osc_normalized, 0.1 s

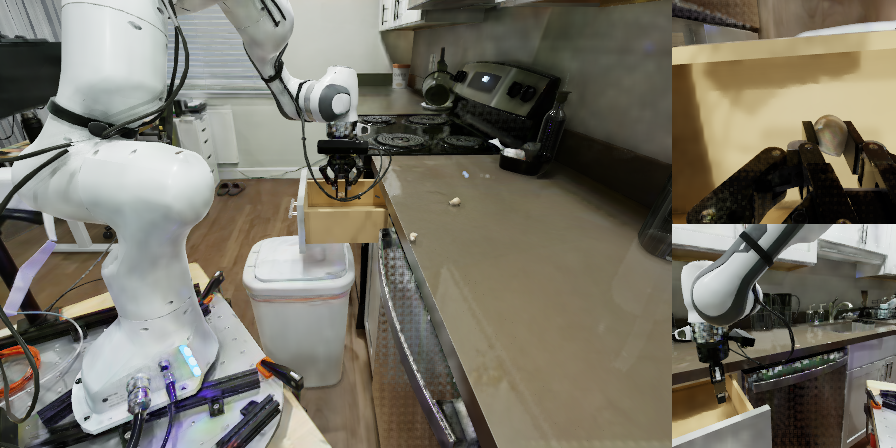R 557 206 -51, -3 -5 -100, -75 66 -1, 24. Camera -27 -492 350, 55 68 -49, 78 -63 0

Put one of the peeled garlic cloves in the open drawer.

[0.001, -0.003, -0.070, -0.003, 0.003, 0.000, 1.00]
